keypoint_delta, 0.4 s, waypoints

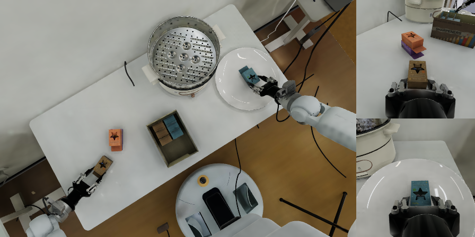R 355 1017 319, -38 69 61, 85 1 52, 57. L -373 1036 -110, 44 61 66, 83 0 -56, 52. Camera 1059, -1 99 13, 100 1 0

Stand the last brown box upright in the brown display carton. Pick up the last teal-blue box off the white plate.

R497505503508500504491499495 L498500499493500506509500495
